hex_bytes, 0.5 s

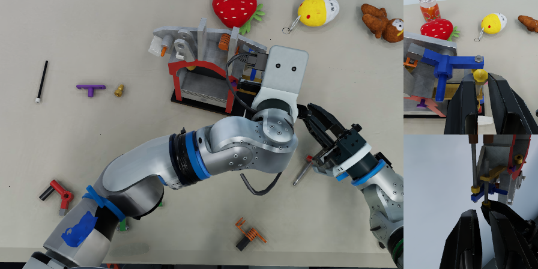R 180 513 240, -63 -8 78, -78 -2 -63, 15. L 120 472 285, 20 47 86, 97 0 -23, 13. Camera 663, 0 93 36, 100 0 0

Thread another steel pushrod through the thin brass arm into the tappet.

7FB7E079D800800800D207967FE834800800800FFF
